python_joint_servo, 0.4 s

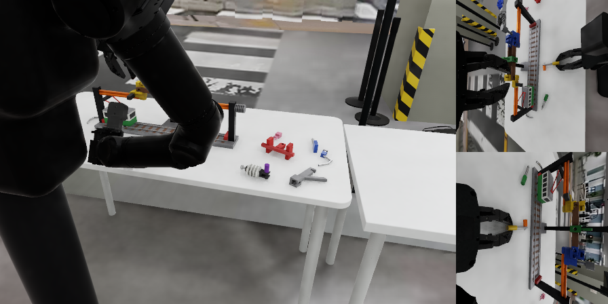R joints -23 -22 83 -89 -56 -8 -68, 442 -7 12, 86 -3 -50, -3 -100 0, 15. L joints -84 36 -93 -105 -40 -16 -73, 526 66 244, 50 -1 -87, 5 100 1, 26. Camera -420 -484 559, 84 19 -50, 22 -98 1
right.servo_j([-0.397, -0.379, 1.448, -1.552, -0.979, -0.131, -1.185])
right.gripper.move(0.015)
left.servo_j([-1.473, 0.629, -1.620, -1.839, -0.694, -0.272, -1.283])
left.gripper.move(0.026)

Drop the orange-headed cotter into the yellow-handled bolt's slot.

right.servo_j([-0.385, -0.385, 1.426, -1.562, -0.971, -0.117, -1.176])
right.gripper.move(0.000)
